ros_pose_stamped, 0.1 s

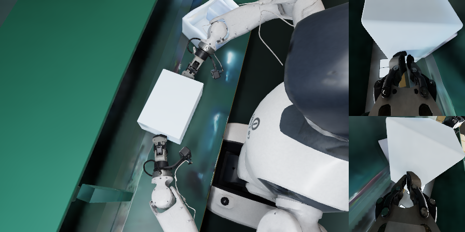R 374 -240 106, 28 86 -43, -15 48 86, 0. L 398 44 111, 36 -91 -22, -20 16 -97, 0. Camera 285 204 1091, 8 -26 -96, -95 -30 0
right_pose: {position: {x: 0.3738, y: -0.2405, z: 0.1058}, orientation: {x: 0.010, y: 0.846, z: 0.509, w: 0.163}}
right_gripper: {position: 0.0000}
left_pose: {position: {x: 0.3984, y: 0.0438, z: 0.1108}, orientation: {x: -0.195, y: 0.756, z: -0.620, w: 0.077}}
left_gripper: {position: 0.0000}

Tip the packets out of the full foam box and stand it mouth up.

right_pose: {position: {x: 0.3651, y: -0.2316, z: 0.1046}, orientation: {x: -0.022, y: 0.841, z: 0.512, w: 0.174}}
left_pose: {position: {x: 0.3845, y: 0.0357, z: 0.1075}, orientation: {x: -0.166, y: 0.759, z: -0.623, w: 0.087}}
left_gripper: {position: 0.0006}
